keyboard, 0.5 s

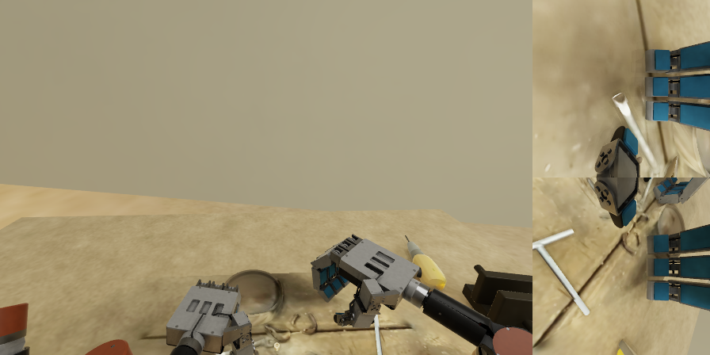R 148 451 418, -16 98 10, 16 12 -98, 29, tips -99 -65 136, -96 -107 133, -71 -123 130, -44 -138 126. L -74 536 387, -3 100 -4, -40 3 92, 21, tips -100 69 133, -91 103 128, -64 116 124, -36 127 116. Base. Camera 545, 0 35 94, 100 0 0

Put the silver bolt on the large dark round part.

L> f4 x3 thumb 0 2 -2 index 3 -5 -4 middle 3 -5 -4 ring 2 -4 -4
